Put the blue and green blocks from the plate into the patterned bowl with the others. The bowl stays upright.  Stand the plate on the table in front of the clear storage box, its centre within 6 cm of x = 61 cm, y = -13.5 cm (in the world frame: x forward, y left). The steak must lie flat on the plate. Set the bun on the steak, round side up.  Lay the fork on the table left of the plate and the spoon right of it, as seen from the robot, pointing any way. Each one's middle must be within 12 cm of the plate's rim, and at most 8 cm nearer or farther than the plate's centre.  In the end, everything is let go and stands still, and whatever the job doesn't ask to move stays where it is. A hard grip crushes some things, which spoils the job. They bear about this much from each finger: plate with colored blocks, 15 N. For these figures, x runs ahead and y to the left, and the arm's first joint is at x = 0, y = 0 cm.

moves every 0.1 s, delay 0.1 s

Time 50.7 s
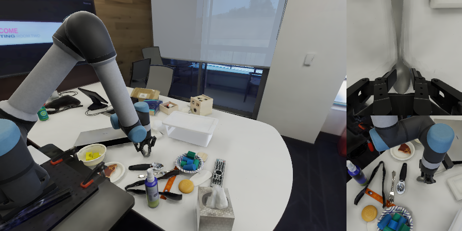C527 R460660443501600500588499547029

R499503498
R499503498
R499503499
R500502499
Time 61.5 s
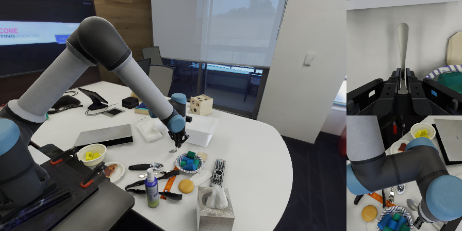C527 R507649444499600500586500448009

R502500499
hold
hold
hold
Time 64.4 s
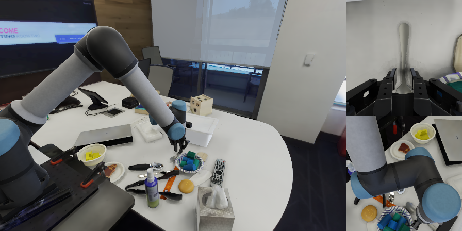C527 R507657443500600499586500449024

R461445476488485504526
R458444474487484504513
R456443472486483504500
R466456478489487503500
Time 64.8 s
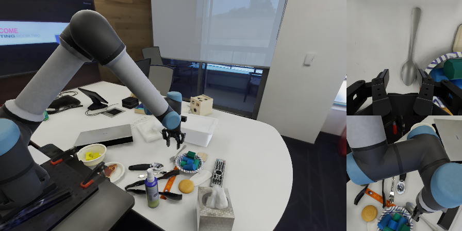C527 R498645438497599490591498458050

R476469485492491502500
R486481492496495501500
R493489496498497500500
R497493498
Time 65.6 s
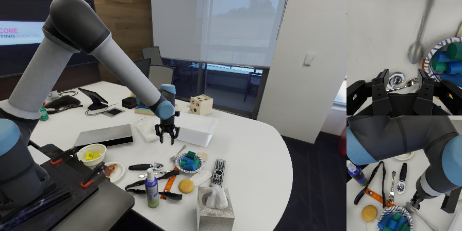C527 R491636433496598481595497468050

hold
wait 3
R496503498
R482510492498498501500
R462519482496496501500
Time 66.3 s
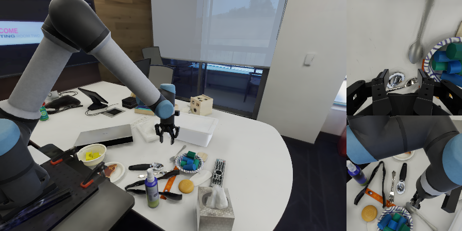C527 R491636433497598481595497468050

R437528470494494502500
R413534456492491502500
R393536443491489503500
R412527452492491502500
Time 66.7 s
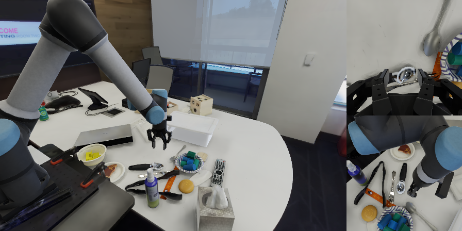C527 R477642427496597477596497472050

R402524444492490503500
R395519436491489503500
R385514426490488503500
R409509440492490502500
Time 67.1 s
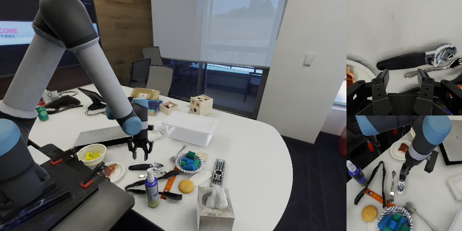C527 R453649414496595470598498481050

R410503438492490502500
R417498440492491502500
R424494443493491502500
R439494453494493502500
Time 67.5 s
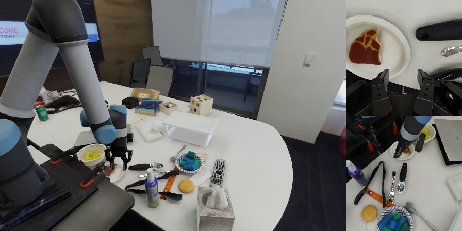C527 R430650399497593463599499489050

R459494468496495501500
R476496481498497500500
R487498490
R494499495
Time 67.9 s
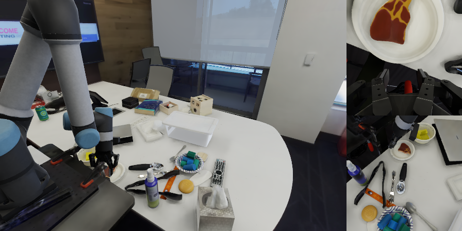C527 R418649390497591459600500494050

R497499498
hold
hold
hold
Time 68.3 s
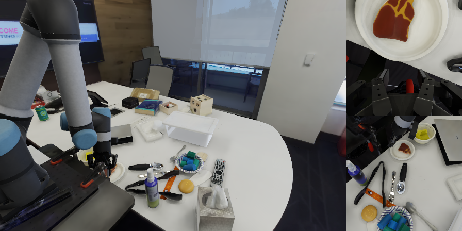C527 R417649389498591459600500494050

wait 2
R501505498
R500510496
R500513494
R499515493
R499516492
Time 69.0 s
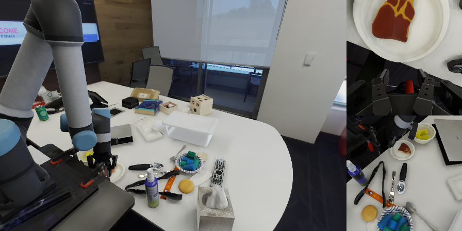C527 R417650389498591459600499495050

R499515492
R499513493
R499512493499500501500
R499511494
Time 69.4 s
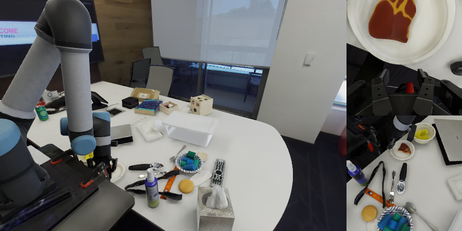C527 R417653387499591459600499495050

R499510494
R499510495
R499509495
R499509495
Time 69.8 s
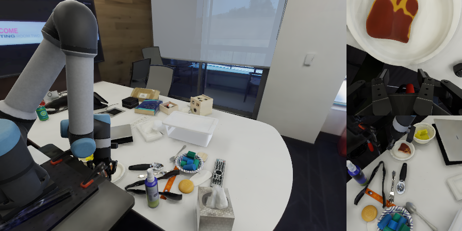C527 R417656386498591459600500495050

R499508496
R499507496
R499506496
R499506496
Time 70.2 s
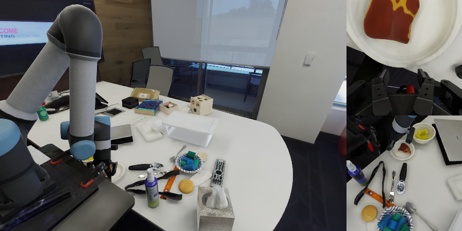C527 R417657385498591459600500495050

R499506496
R499505496
R499505496
R499505497
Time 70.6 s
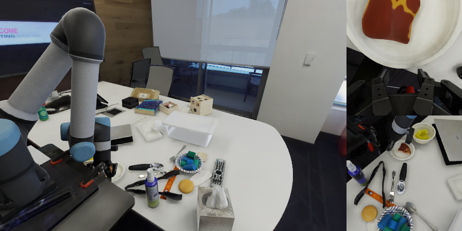C527 R417658385498591459600500495050

R499505497
R499505497
R499505497
R500505497
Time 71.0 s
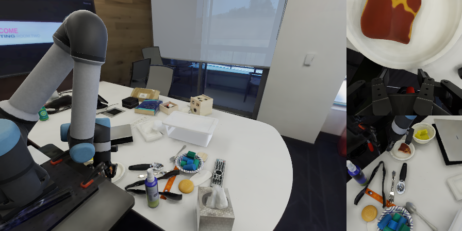C527 R417659384498591459600500495050

R500505497
R500505497
R500504497
R500503498
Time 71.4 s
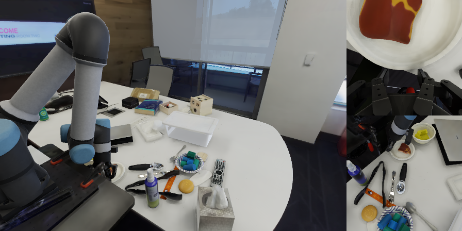C527 R417660384498591459600500495050

R500502498
R499502499
R499501499
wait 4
R499500506503502500500
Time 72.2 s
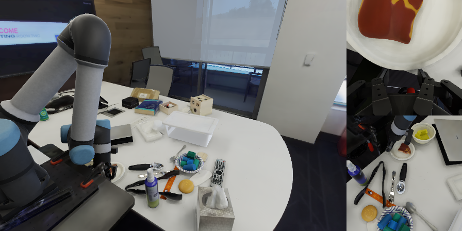C527 R417661384498591458600500495050

R498500512507504499500
R498500514508505499500
R497499518511506499500
R497499521513506499500
R498499518512505499500
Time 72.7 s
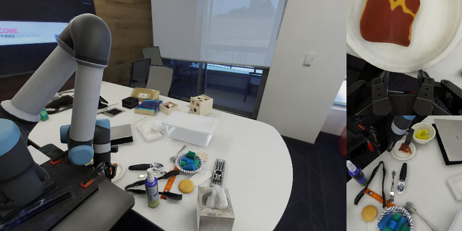C527 R416661386497593464600500491050

R496498520510508499500
R495498520507511499500
R493498522505514499500
R493498520503513499500
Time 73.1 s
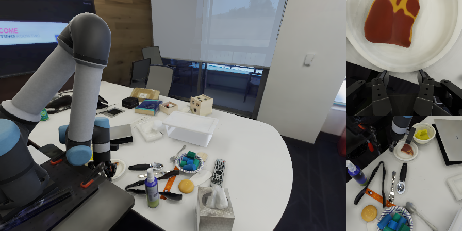C527 R415661391495596472599501484050

R493499522502513499500
R494499523502514499500
R494499524501514499500
R496499522501512499500
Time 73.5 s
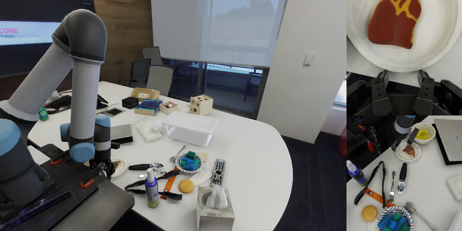C527 R413661395492596474596500473050

R498498523501511499500
R500498523501510500500
R501498525501510500500
R502498526501510500500
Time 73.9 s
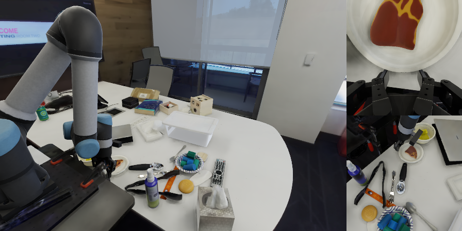C527 R412661400490596476593500463050

R502498527500510500500
R503498527500509499500
R502498522500507499500
R504498522501507499500
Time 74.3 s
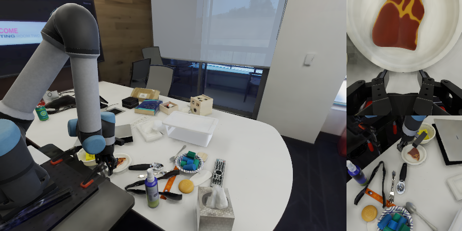C527 R413661406488596476589500455050

R505498522501506499500
R506498524501506500500
R507498525501507500500
R508498526501507500500
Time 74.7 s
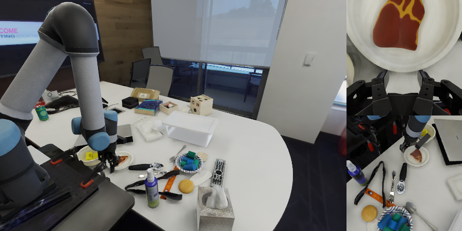C527 R414661411487596477587500450050

R508498526501507500500
R507498526500510500500
R506498527500512499500
R505498527500515499500
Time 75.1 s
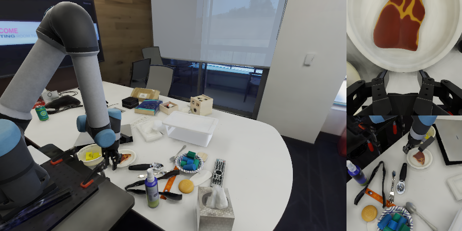C527 R416661416485596478583500444050

R503498524501514499500
R503498524501515499500
R504498524501516500500
R503498521501514500500
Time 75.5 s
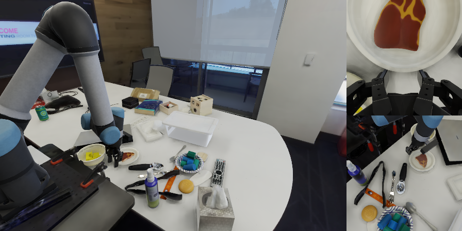C527 R417661422483596480575500434050

R504498521500515500500
R505499522500516500500
R504499519500514500500
R505499520500515500500
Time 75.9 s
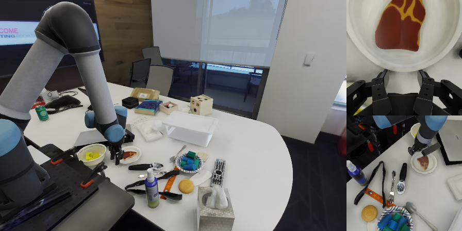C527 R418661427480596482566500425050

R506499521501515500500
R505499518501513500500
R507500519501514500500
R508500520500515500500
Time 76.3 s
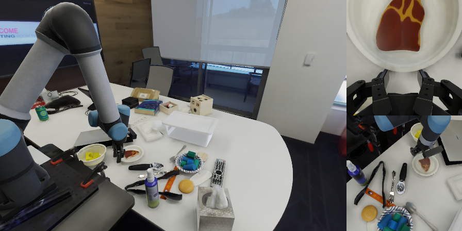C527 R420661431478597485556500417050

R510500521500517500500
R509500518500515500500
R511500518500516500500
R512499518500516500500
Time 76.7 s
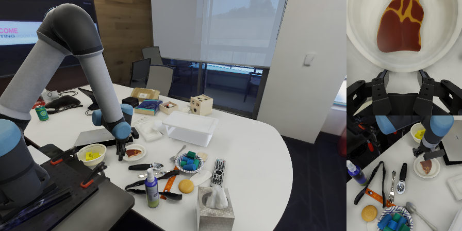C527 R422661435477597488545500411050

R514499519500517500500
R512499516500515500500
R513500516500515500500
R514500516500516500500
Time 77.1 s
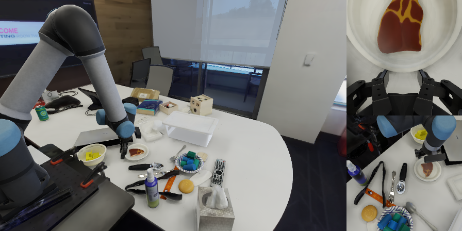C527 R425661439475597491533500405050

R516500517501517500500
R514500515501515500500
R516500513501513500500
R518500511500511500500
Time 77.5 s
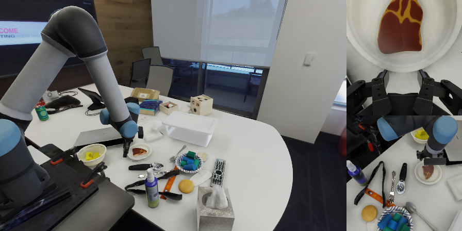C527 R429661443475597495520500402050

R520500510500510500500
R522499509500509500500
R522499509500509500500
R523499509500509500500
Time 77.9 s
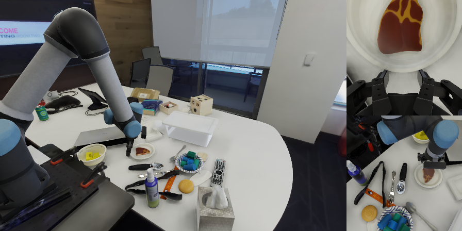C527 R433661445474597497511500401050

R518500507500507500500
R518500506500506500500
R519500505500505500500
R521500505501505500500
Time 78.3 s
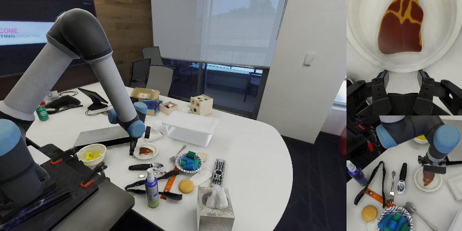C527 R438661447474597498505499400050

R522500505501505500500
R523499505501505500500
R523499505500504500500
R524499504500503500500
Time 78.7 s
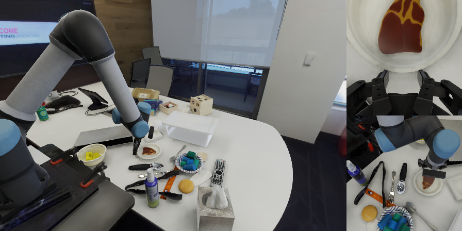C527 R443661448474597500500500400050

R524500503
R525500502
R525500501
R525500500500501500500
